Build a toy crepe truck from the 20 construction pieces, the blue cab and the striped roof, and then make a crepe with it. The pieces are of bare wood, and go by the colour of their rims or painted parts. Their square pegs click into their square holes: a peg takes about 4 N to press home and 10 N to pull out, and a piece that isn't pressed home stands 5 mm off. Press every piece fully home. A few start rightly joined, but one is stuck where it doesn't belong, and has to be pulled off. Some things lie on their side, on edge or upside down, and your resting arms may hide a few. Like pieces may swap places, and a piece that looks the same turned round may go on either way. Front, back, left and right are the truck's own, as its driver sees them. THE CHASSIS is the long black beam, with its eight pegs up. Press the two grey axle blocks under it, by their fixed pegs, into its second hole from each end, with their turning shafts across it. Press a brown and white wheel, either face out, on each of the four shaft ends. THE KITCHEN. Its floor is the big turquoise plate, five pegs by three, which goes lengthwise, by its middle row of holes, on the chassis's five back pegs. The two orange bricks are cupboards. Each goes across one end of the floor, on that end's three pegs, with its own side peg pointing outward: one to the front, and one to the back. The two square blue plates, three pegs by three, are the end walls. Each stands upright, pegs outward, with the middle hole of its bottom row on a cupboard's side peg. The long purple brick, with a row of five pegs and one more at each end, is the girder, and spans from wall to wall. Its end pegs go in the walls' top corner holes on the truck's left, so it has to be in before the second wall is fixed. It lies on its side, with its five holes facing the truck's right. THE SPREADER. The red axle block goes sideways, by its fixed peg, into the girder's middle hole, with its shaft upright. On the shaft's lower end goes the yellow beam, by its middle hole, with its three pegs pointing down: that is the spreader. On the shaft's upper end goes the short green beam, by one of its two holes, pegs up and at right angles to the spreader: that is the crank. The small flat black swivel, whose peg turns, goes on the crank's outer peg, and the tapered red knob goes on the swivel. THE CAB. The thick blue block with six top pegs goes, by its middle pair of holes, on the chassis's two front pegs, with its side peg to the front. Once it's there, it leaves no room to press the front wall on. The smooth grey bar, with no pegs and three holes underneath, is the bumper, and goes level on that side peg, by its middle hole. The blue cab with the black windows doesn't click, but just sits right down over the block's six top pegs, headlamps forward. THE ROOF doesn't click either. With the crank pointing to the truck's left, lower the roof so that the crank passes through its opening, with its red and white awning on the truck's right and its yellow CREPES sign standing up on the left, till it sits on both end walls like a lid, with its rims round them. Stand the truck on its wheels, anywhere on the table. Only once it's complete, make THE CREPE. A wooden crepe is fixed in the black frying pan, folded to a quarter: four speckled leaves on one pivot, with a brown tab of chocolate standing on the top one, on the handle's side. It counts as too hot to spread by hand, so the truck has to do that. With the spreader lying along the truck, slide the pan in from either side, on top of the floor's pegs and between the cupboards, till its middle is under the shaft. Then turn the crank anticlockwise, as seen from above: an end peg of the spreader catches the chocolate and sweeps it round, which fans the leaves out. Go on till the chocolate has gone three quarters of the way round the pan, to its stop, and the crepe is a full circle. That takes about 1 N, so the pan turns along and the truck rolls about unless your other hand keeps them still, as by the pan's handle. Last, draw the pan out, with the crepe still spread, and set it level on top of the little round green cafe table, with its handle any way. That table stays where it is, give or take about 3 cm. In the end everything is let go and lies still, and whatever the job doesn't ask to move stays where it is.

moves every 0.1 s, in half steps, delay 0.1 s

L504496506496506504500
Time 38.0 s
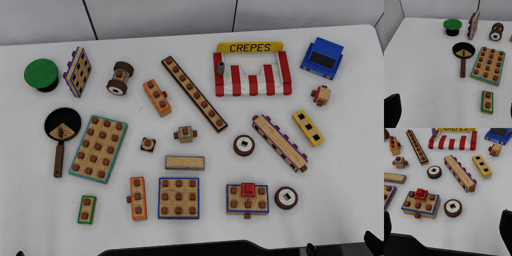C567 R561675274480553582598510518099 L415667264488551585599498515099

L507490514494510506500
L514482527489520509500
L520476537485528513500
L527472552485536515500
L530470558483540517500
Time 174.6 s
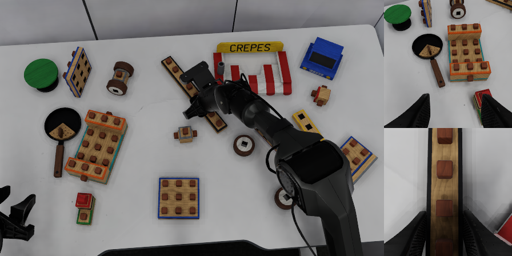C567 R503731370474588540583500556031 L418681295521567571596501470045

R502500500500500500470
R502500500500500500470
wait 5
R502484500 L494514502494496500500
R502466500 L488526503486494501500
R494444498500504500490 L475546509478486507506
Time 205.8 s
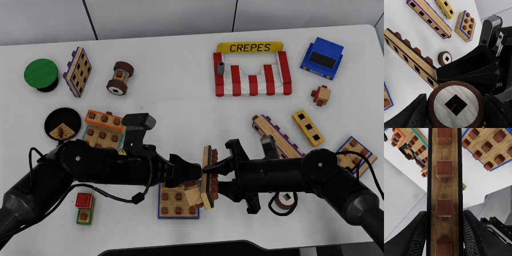C567 R505691302421560512532556424031 L496672304577563513563428471051

L500500496
hold
L502502496
L502504496
L502504496
L502504496
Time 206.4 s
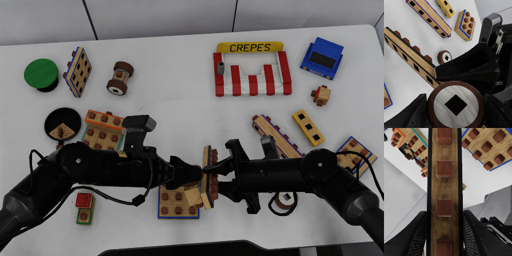C567 R505691302421560512532556424031 L496673303577563513563428472051

hold
hold
hold
hold
R499490512500506504490 L503514484496506502490
R499478522500512506490 L508526468490508503490
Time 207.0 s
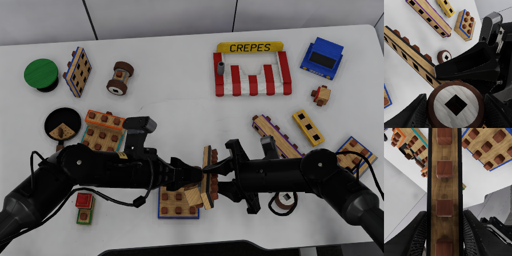C567 R505691302421560512532556424031 L496673303577562514563428471051

R500472530500516508490 L511534459486512505490
R498464536499520512490 L511540449484514507490
R498464534499518510490 L509536452484514507490
R498466534501516510490 L509532458486512505490
R498464534501516510490 L508532460486512505490
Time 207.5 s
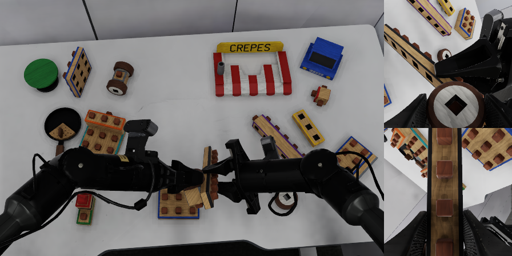C567 R505691302421561512531556423031 L497674302577562513563428472051

R498464534501516510490 L506532460486512505490
R498472526502512508490 L506524468490510505490
R497478520502510506490 L505518476492508504490
R497484514502506504490 L503512484494506504490
R497488512 L503508488496504502490
R497486512502504504490 L503508488496504502490
R498490508502502502490 L500506492498504502490
R498494504 L500502496500502502490
R498498502502498500490 L500498500502500500490
R498500498 L500494504
L498496504
L498496504
L498496504
L500496504
L500496504
L498496504
L498496504
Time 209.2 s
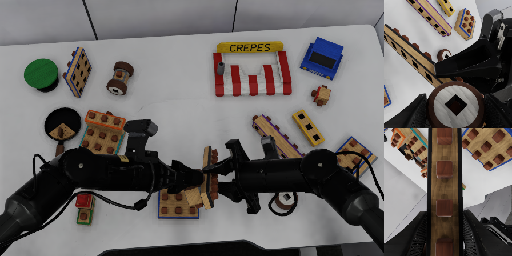C567 R505691302421560512531556423031 L497673302577562514563428471051

L500496504
hold
hold
hold
hold
